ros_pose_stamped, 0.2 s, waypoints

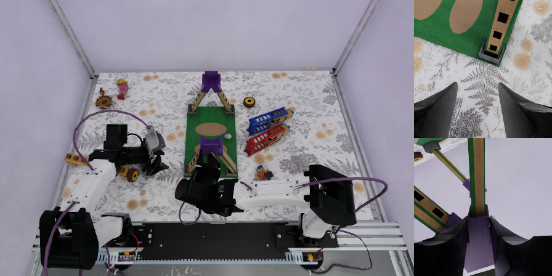R 219 31 178, 87 18 -46, -1 93 36, 25. L 238 174 107, 30 -81 -50, -94 -34 -1, 53. Camera -169 11 944, 51 1 -86, 1 -100 -1
right_pose: {position: {x: 0.2193, y: 0.0310, z: 0.1775}, orientation: {x: 0.088, y: 0.850, z: 0.160, w: 0.494}}
right_gripper: {position: 0.0251}
left_pose: {position: {x: 0.2379, y: 0.1739, z: 0.1069}, orientation: {x: 0.708, y: -0.499, z: 0.412, w: 0.283}}
left_gripper: {position: 0.0531}

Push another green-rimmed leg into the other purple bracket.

right_pose: {position: {x: 0.2198, y: 0.0339, z: 0.1670}, orientation: {x: 0.091, y: 0.849, z: 0.168, w: 0.493}}
right_gripper: {position: 0.0000}
left_pose: {position: {x: 0.2380, y: 0.1740, z: 0.1070}, orientation: {x: 0.707, y: -0.500, z: 0.413, w: 0.283}}
left_gripper: {position: 0.0533}
